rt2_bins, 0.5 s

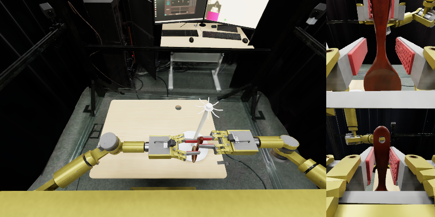R 302 -156 349, 1 100 0, 100 -1 0, 22. L 303 -141 303, 0 -100 0, -100 0 1, 44. Base. Camera 62 1 880, 61 0 -79, -1 -100 0

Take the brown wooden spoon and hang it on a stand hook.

0 128 127 128 128 128 128 255 128 145 127 128 127 128 118 128 128 128
